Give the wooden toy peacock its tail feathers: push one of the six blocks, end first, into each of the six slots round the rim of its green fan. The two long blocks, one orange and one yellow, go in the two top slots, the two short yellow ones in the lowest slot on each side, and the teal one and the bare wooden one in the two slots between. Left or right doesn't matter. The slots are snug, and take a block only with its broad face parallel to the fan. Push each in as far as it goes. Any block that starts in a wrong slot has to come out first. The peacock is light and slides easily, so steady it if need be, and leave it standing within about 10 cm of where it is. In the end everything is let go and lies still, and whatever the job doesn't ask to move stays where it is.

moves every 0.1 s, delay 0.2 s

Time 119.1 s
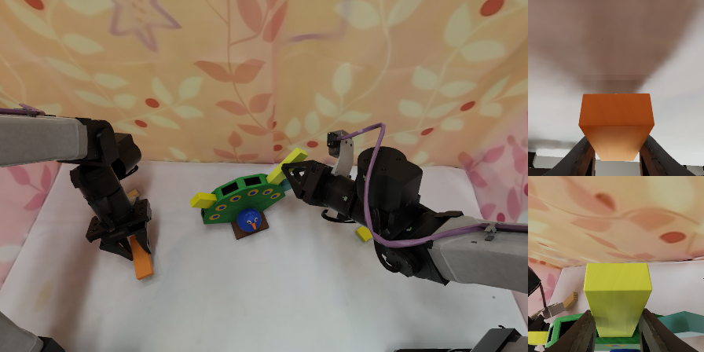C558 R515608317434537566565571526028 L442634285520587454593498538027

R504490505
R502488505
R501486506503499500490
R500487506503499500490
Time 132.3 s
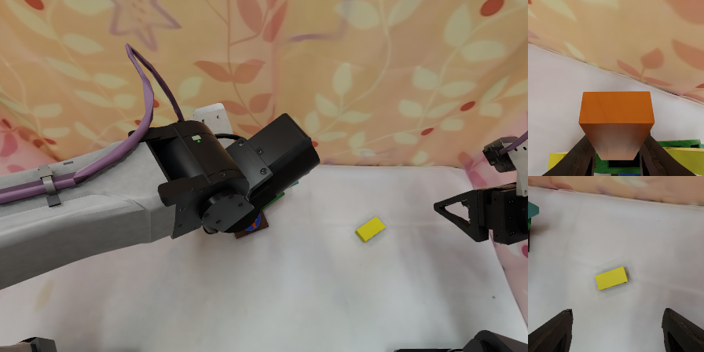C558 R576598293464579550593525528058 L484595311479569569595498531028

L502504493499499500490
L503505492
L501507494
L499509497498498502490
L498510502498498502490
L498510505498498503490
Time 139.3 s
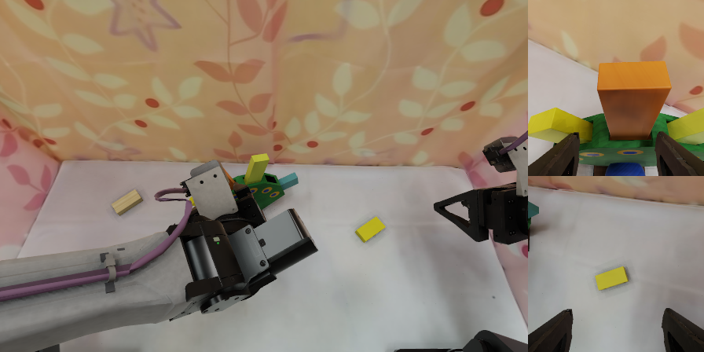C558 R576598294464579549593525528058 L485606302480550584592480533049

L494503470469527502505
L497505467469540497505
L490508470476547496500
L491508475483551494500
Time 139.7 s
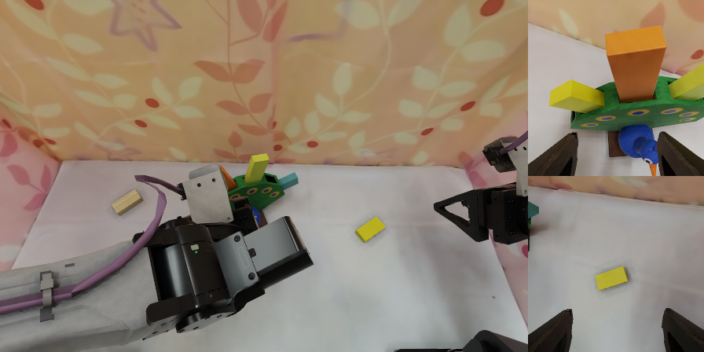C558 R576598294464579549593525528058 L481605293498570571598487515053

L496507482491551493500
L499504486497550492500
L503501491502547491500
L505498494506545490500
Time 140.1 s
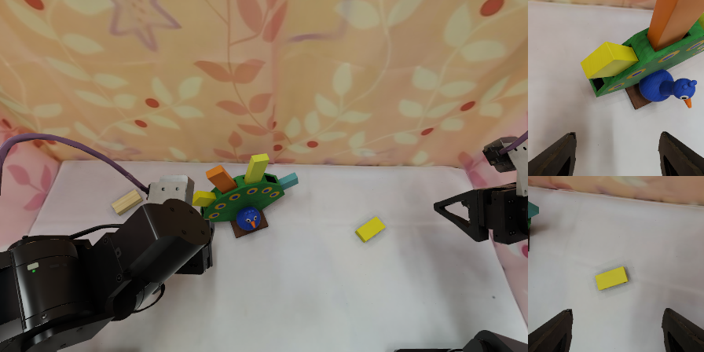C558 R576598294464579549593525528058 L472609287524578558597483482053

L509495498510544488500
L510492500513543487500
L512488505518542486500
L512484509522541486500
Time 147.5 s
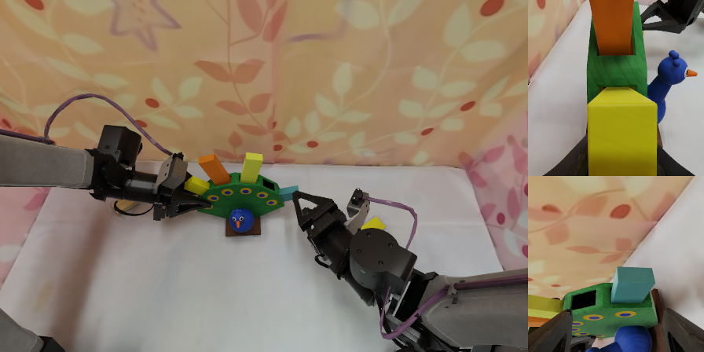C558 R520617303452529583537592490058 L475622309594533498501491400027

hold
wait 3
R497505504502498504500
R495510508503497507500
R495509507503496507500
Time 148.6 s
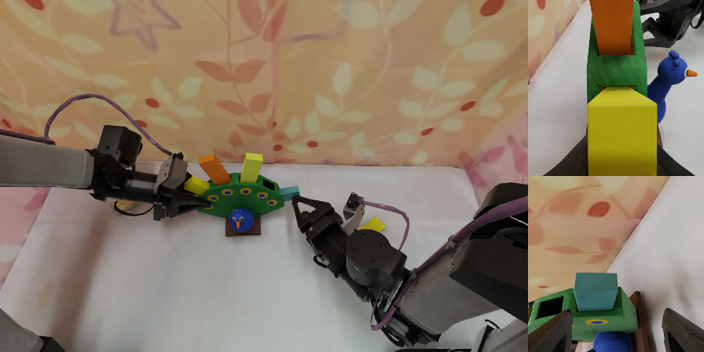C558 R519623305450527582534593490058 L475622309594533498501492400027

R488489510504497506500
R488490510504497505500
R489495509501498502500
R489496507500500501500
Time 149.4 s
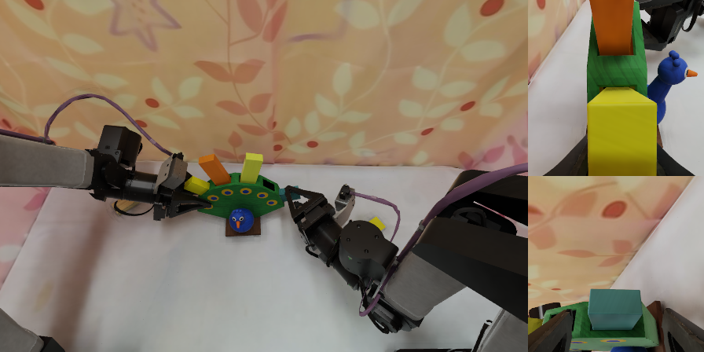C558 R516623309448523582531595493058 L475622309594533498501492400027

R496496501
R496495501
R496495501
R497496500
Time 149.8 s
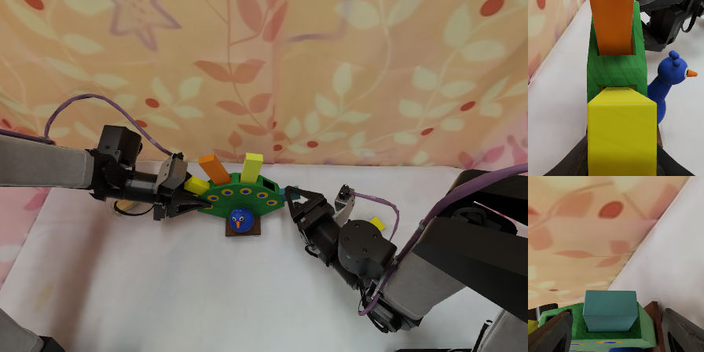C558 R516623309449523582531595492058 L475622309594533498501492400027

R498499500
hold
hold
hold
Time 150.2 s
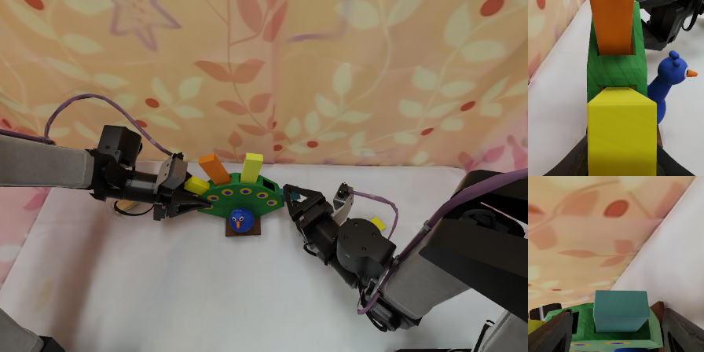C558 R515622309448523582530595492058 L475622309594533498501492400027

hold
R500500500500500500460
R500500500500500500460
R500500500500500500461
R500500500500500500473
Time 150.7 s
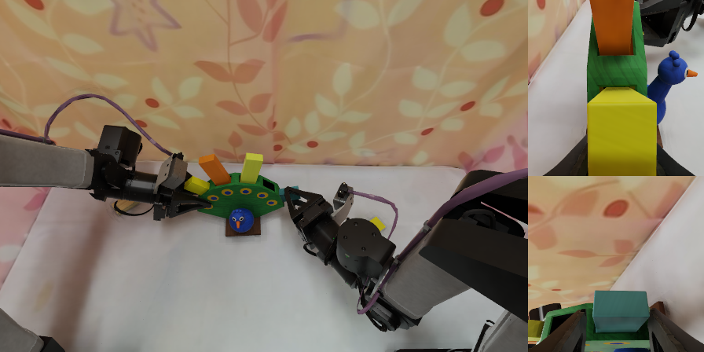C558 R515622309448523582530595492028 L475622309594533498501492400027

R500500500500500500473
R500500500500500500473
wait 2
R500500499502505500490
R500500498503510499490
R503500500503509500490
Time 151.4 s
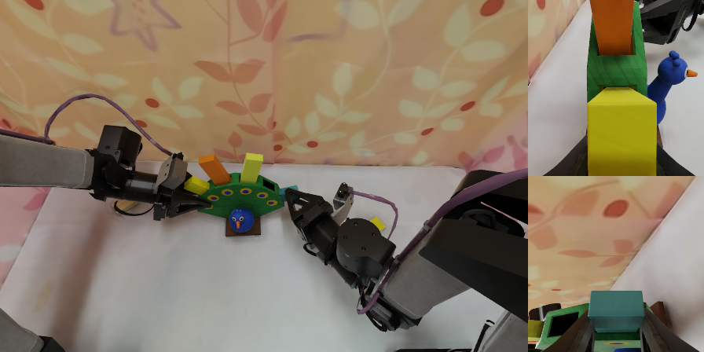C558 R515622309449523583530595492028 L475622309594533498501492400027

R507500503502507500490
R508499504501504501490
R509499503
R513498503
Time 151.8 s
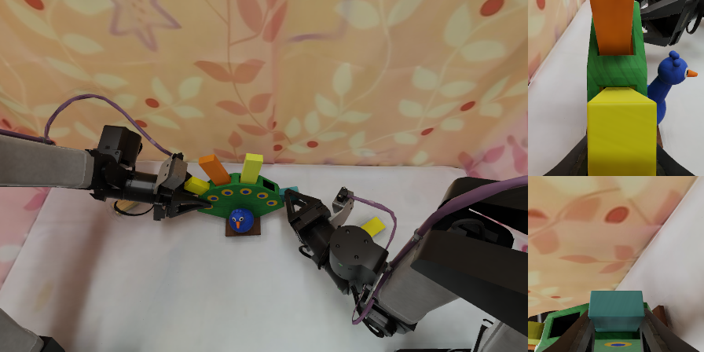C558 R515622309454522586531595493028 L475622309594533498501492400027

R515497502
R516496502
R516495502
R516495502
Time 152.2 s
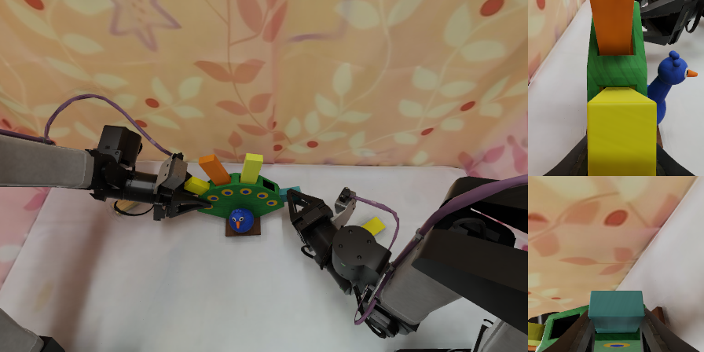C558 R517622309455522587531595492028 L475622309595533498501492400027

R516495502
R515496502
R514496502
R512496502
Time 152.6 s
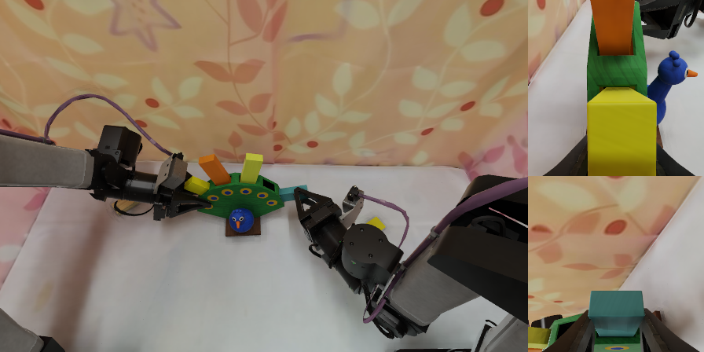C558 R520621309455522587530595492028 L475622309595533498501492400027

R511495501
R510495500
R508496499
R505497499
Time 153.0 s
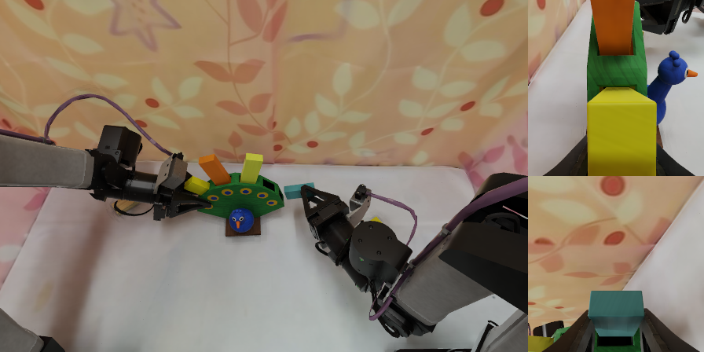C558 R524620310457522587529595491028 L475622309595533498501492400027

R503497499
R503498499
R503498499
R504498499
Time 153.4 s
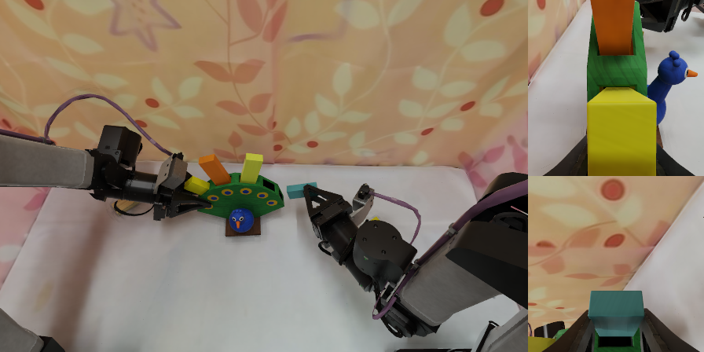C558 R524620310456522587529595491028 L475622309595533498501492400027

R503497500
R501497500
R500497500
R500498500
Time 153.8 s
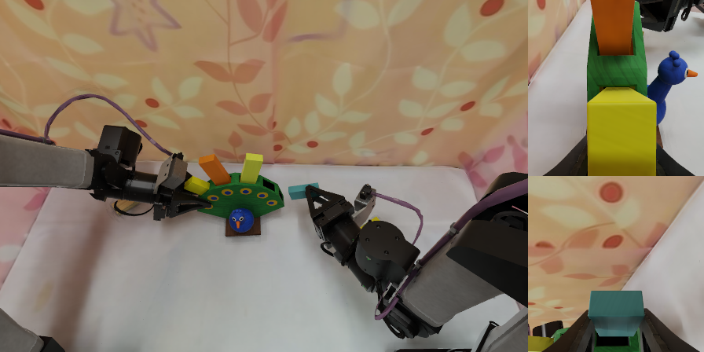C558 R525620310456521587530595492028 L475622309595533498501492400027

hold
hold
hold
hold
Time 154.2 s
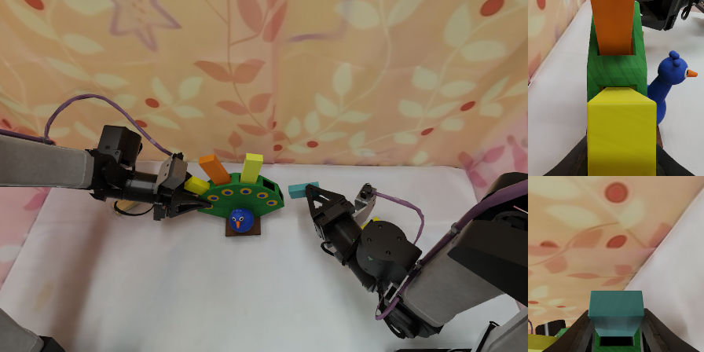C558 R525619310456521587530595493028 L475622309595533498501492400027

R502508498497499494490
R504514497495497489490
R507520495491496482490
R509527493488495476490
R509525492487495474490
R509523492487494473490
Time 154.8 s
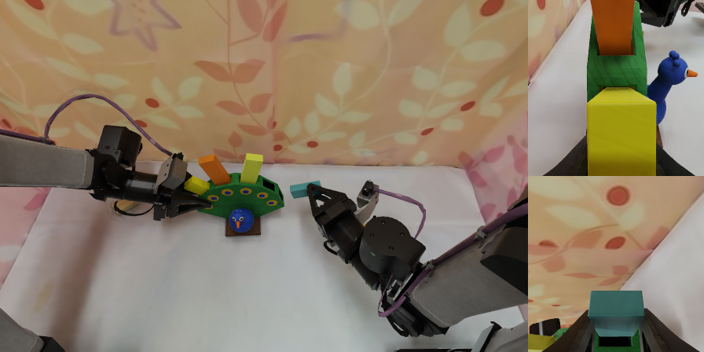C558 R527619310456526586538592492028 L475622309595533498501492400027

R507517495488494474490
R507512496489494474490
R505508496489493474490
R505506496489493474490
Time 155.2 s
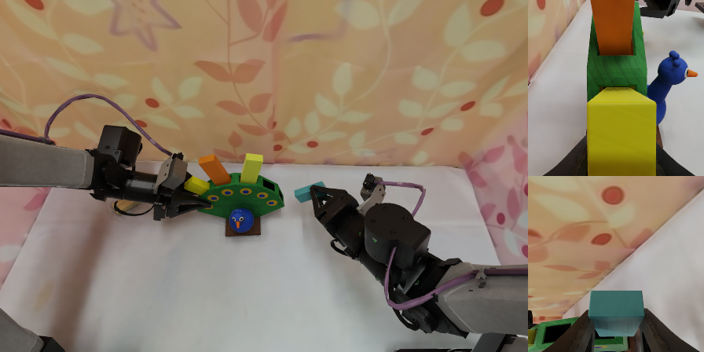C558 R528617309458539582556582490028 L475622309595533498501492400027

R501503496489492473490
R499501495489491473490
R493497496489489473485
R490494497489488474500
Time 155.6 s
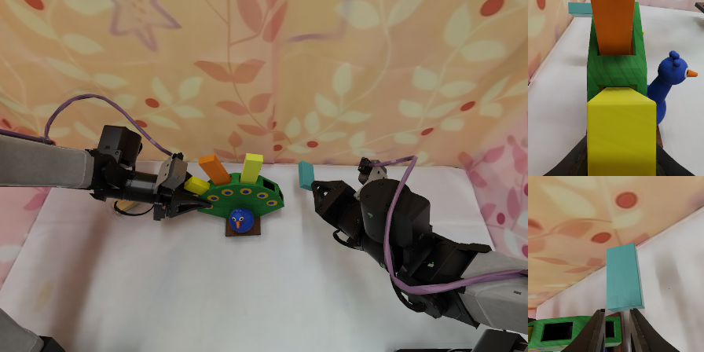C558 R527612311461550577572569491000 L475622309595533498501492400027

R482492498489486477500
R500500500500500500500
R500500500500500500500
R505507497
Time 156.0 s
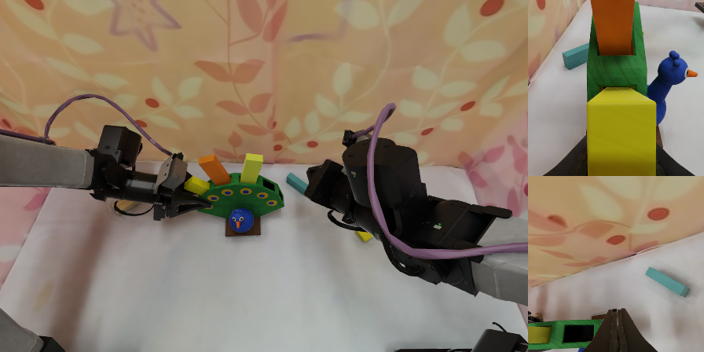C558 R522604314462557573581558497000 L475622309595533498501492400027

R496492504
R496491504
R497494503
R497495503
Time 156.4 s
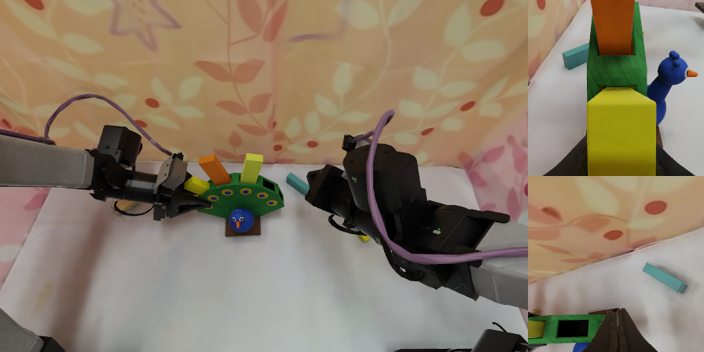C558 R524607312462557573581558496000 L475622309595533498501492400027

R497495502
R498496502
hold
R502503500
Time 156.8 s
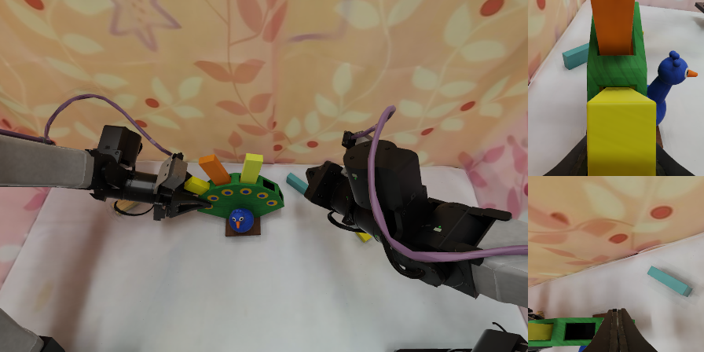C558 R523605313462556573580559497000 L475622309595533498501492400027

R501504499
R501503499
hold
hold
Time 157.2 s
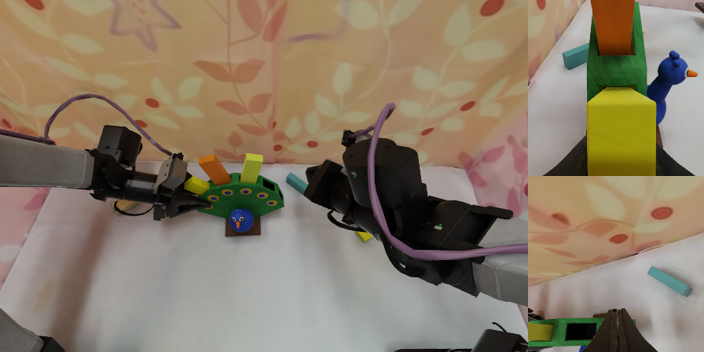C558 R523605313462557573581559496000 L475622309595533498501492400027

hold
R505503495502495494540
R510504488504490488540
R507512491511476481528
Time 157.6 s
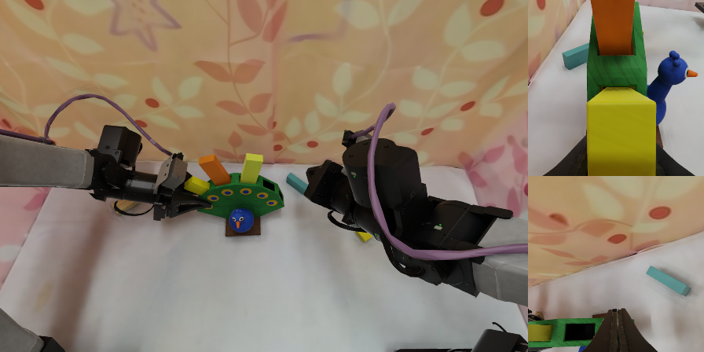C558 R523605313463557573581558496014 L475622309595533498501492400027

R502519494516464477500
R495537507516455472500
R486547515516449470500
R483553519512448469500
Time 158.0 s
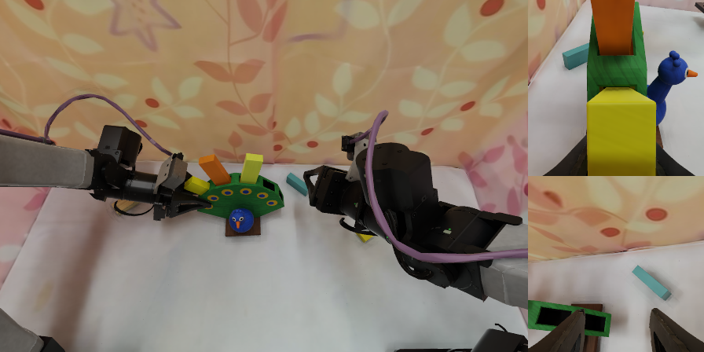C558 R527611313459560569590540519041 L475622309595533498501492400027

R483548520509450471500
R482529521510455477500
R486522517508461480500
R491518509506472486500
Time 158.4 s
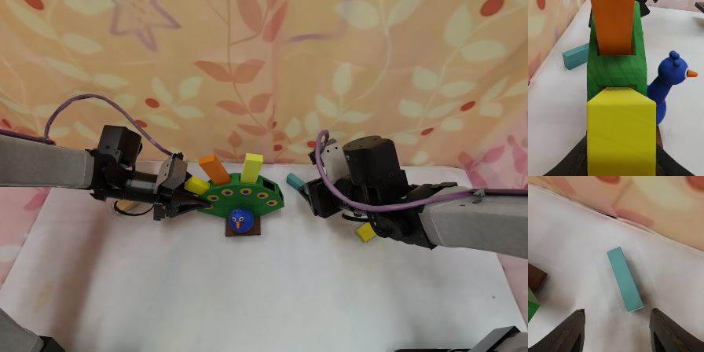C558 R525630321453572551581511558041 L475622309595533498501492400027

R493517507505482491500
R496517502503490496500
R496516501502494500500
R497511499501496501500
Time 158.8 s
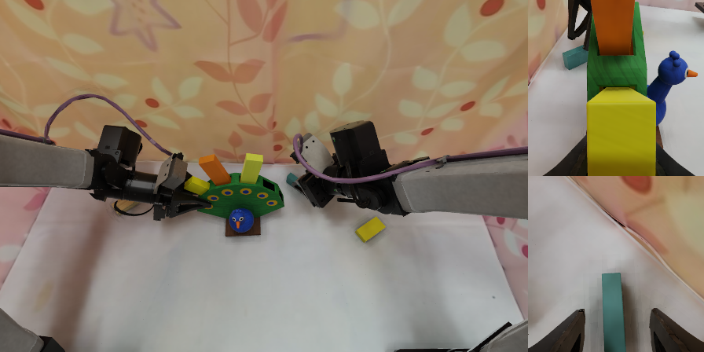C558 R523636326453576545569499573041 L475622309595533498501492400027

R498507497500497501500
R499504495500497501500
R499503495499497501500
R499503495499497501500
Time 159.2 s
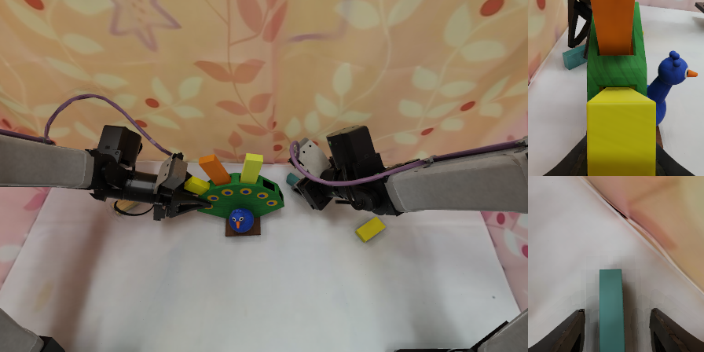C558 R523638326453576545568498573041 L475622309595533498501492400027

R499503495499497501500
R499503495499497501500
R499504495499497501500
R499503495
R499504495
R499504496
R500503497
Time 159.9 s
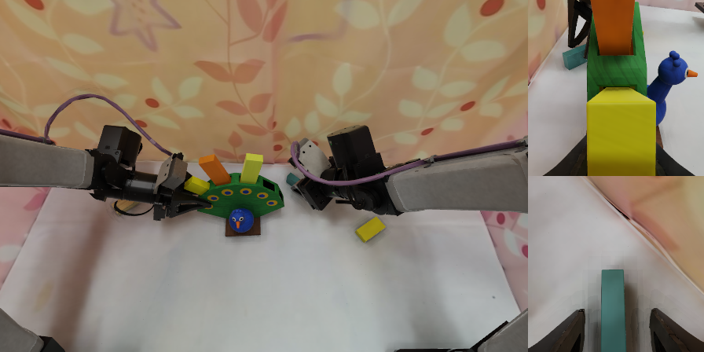C558 R523638325452576544566499575041 L475622309595533498501492400027

hold
hold
hold
hold
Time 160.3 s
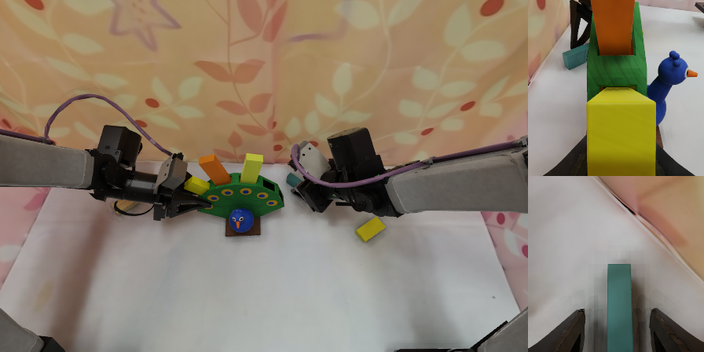C558 R523639325451576543566499575041 L475622309595533498501492400027

R500500500500501500460
R500500500500501500460
R500500500500501500480
R500500501500501500487
R500500500500501500487
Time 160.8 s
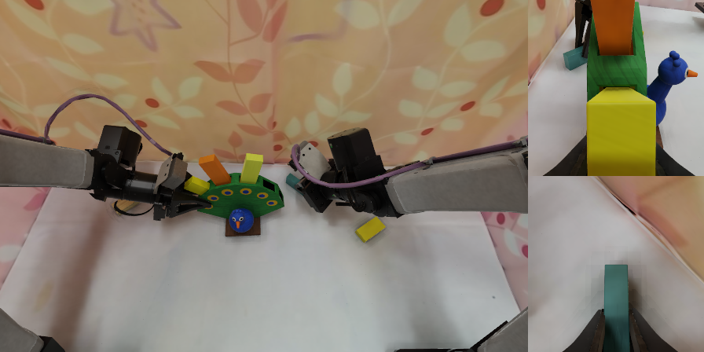C558 R523639325451576543566499575014 L475622309595533498501492400027

R500500500500501500487
R501500501
hold
R506498497499504495490
R511497493497507491490
R526487484499516482490
R539479475501523474490
R546469462507525471490
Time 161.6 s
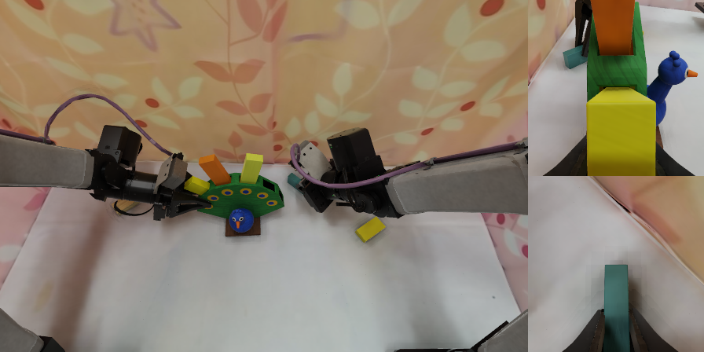C558 R526637323462580547572493569014 L475622309595533498501492400027

R550465455511524470490
R548472453517521473490
R544479456522518477490
R537492460525514481490
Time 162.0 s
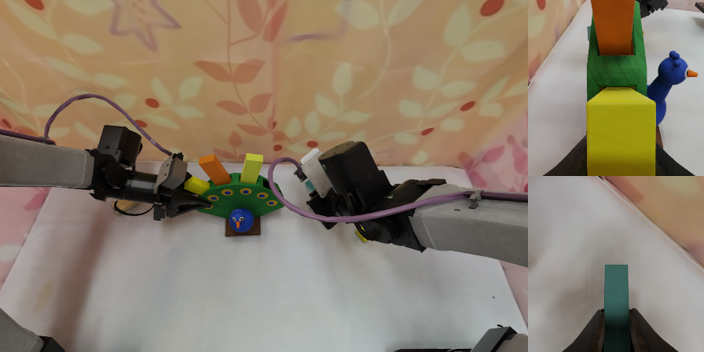C558 R535627309490578562577466554014 L475622309595533498501492400027

R529498466527511485490
R519502476527508490490
R510503483526506494490
R504506491519504496490
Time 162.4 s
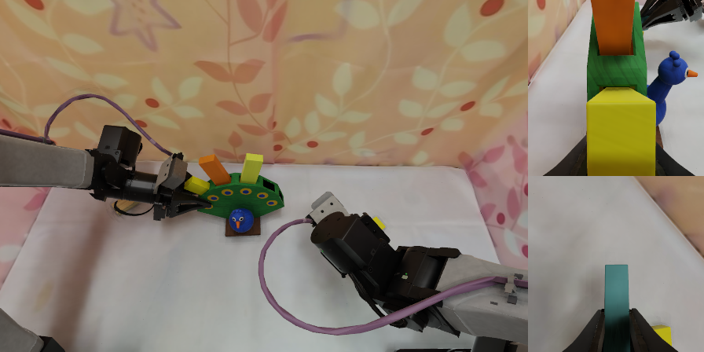C558 R542631295504566575570445545014 L475622309595533498501492400027

R500508495513502497490
R499507499507501499490
R499508499503500500490
R502504499502500499490
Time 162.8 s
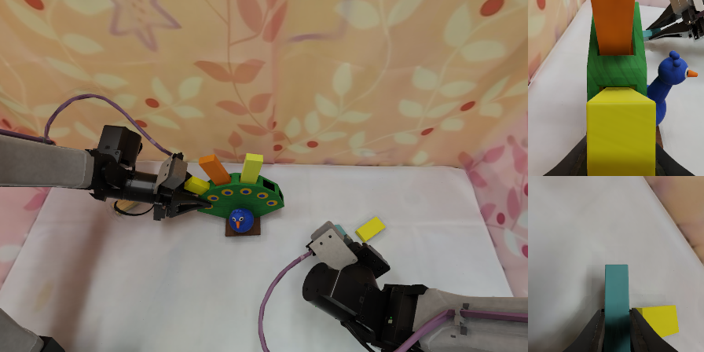C558 R543637291508557581565435539014 L475622309595533498501492400027

R504502499501500497490
R503499499
R502498500
R502498500501500498520
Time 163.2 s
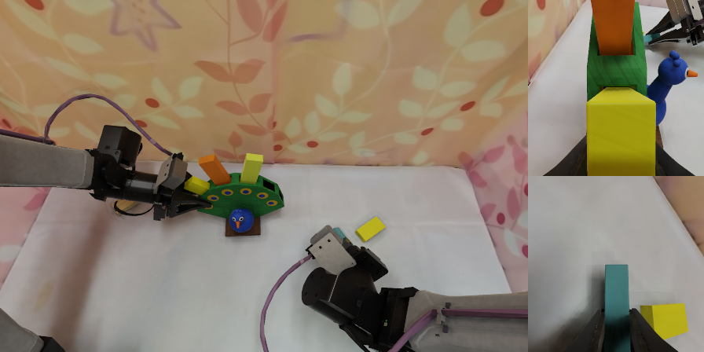C558 R543639290508558581565435539014 L475622309595533498501492400027

R502498500501500498520
R502498500501500498517
R502498500
R502498500
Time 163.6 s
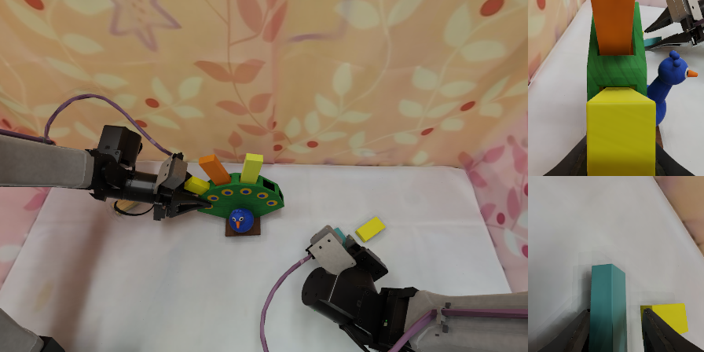C558 R543639290508558581565435539032 L475622309595533498501492400027

R502498500
R502498500
R502499500
R504499493499501495500
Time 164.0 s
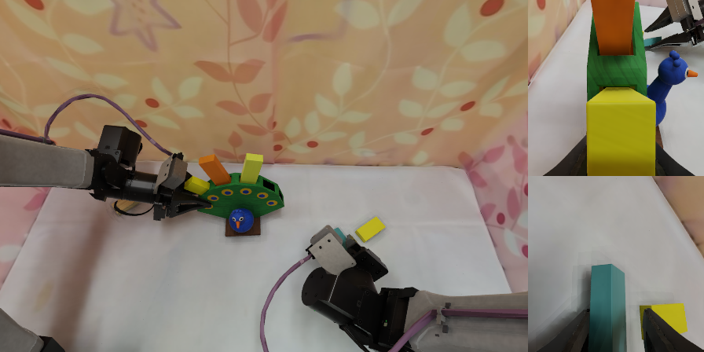C558 R543638290509557582565435539032 L475622309595533498501492400027

R505499487497503492500
R503495482491504495500
R501490480485506500500
R504491480471508502517
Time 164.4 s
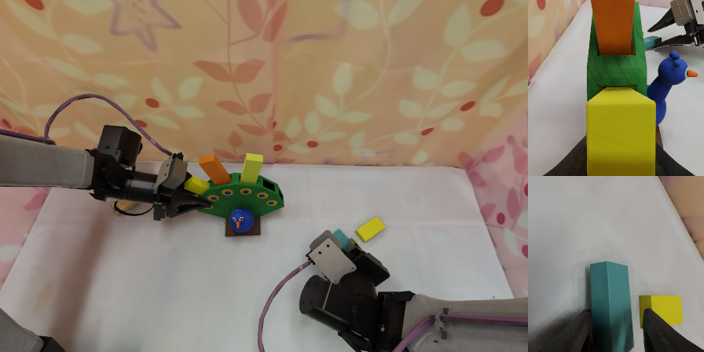C558 R543638287512558580560431541032 L475622309595533498501492400027

R505497477457508502517
R507500479448511500509
R509500478444512497500
R508498477442511495500
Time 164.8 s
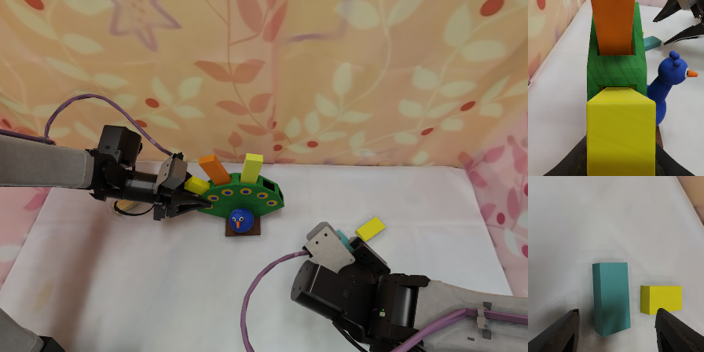C558 R542632286515578561569448551049 L475622309595533498501492400027

R507497476441511494500
R508495476442512493500
R507491477443513493500
R504491481449512494500
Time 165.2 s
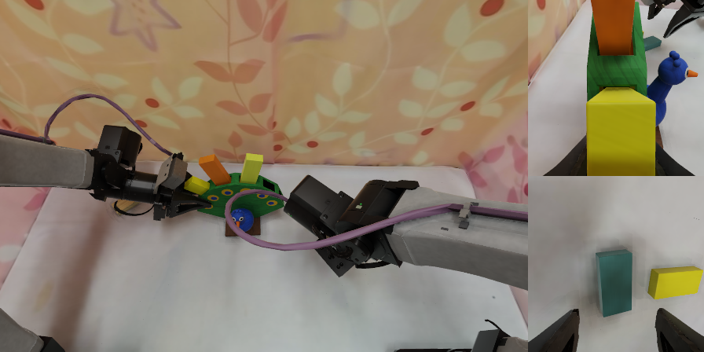C558 R541630289523596514576473558049 L475622309595533498501492400027

R502491485455511495500
R501493487463510497500
R500494489469509498500
R499498492478507499500
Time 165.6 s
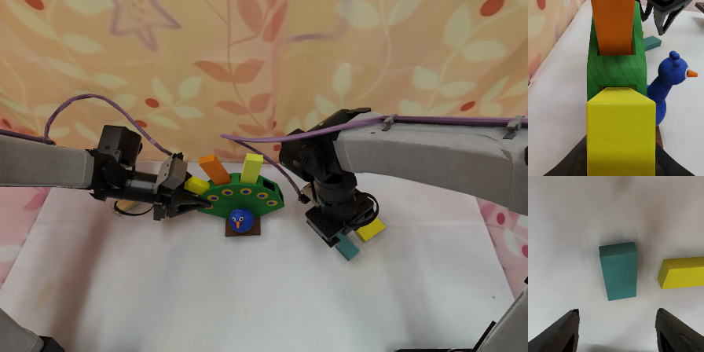C558 R540630292528593475582490556049 L475622309595533498501492400027

R498503496485505500500
R499503495490503501500
R500501496492503501500
R500499494493503501500
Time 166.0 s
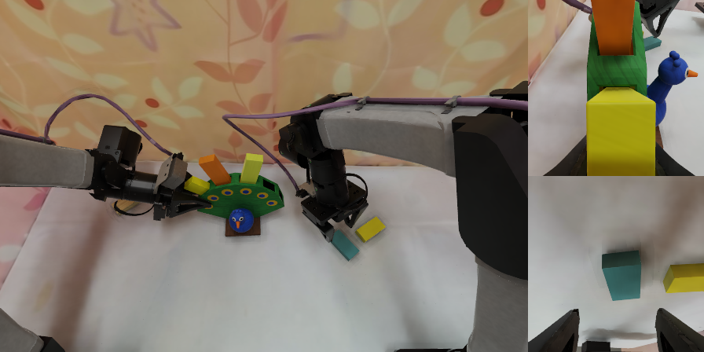C558 R539632294528589463584496554049 L475622309595533498501492400027

R500498494493503501500
R500498492493503501500
R500498492493503501500
R500498492493503501500
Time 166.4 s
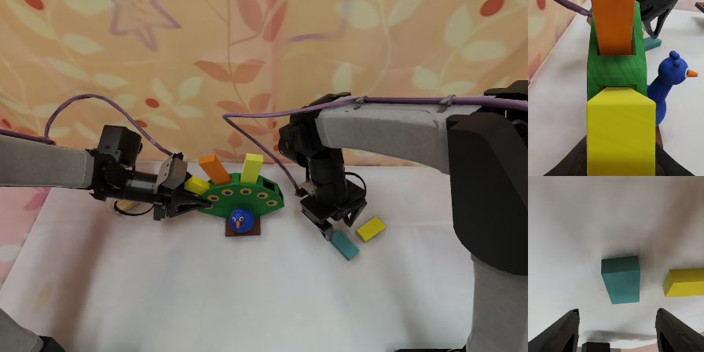C558 R539632294528589464584496554049 L475622309595533498501492400027

R500498492493503501500
R501498493494502500500
R501499494495501500500
R501499496
R501499498
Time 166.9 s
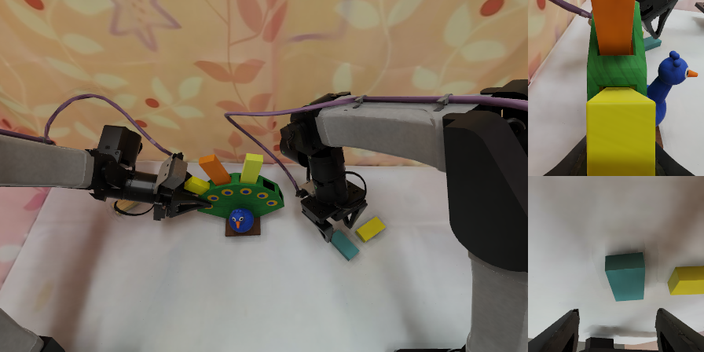C558 R539632293526587459585499552049 L475622309595533498501492400027

hold
hold
hold
hold
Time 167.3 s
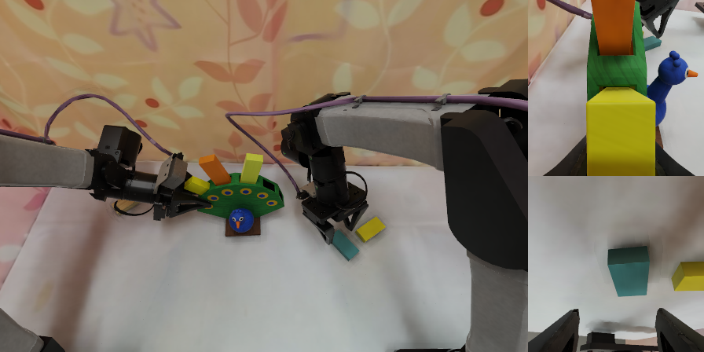C558 R539632292526586457585500552049 L475622309595533498501492400027

R502504501501496500500
R504509500501492500500
R507513500501489499500
R509516501502487499500
R507518502502490499500
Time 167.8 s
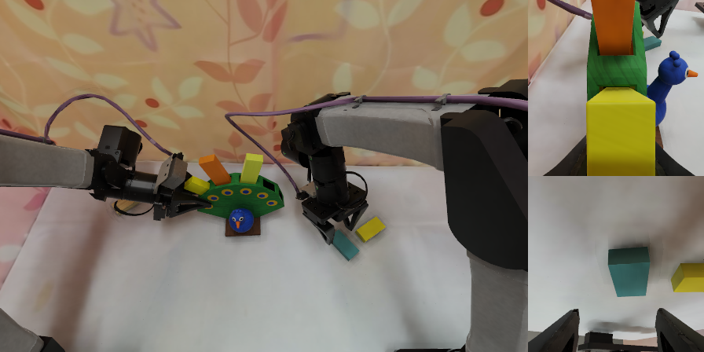C558 R540632292527586457583501555049 L475622309595533498501492400027

R504518503502493500500
R501517503502496500500
R501517502502497500500
R501514501502498500500
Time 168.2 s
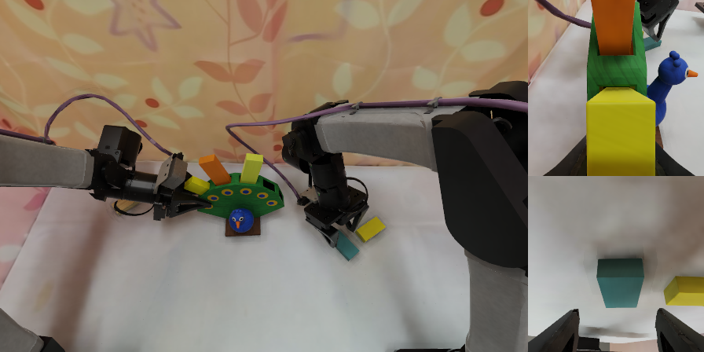C558 R542636292530586459580501561049 L475622309595533498501492400027

R501514500
R501514501
R501513501
R501510500
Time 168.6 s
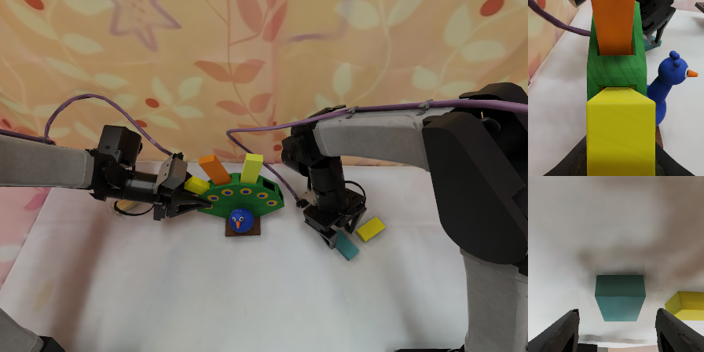C558 R542639292530587460579501561049 L475622309595533498501492400027

R501507500
R501506500
R502506499
R502506499
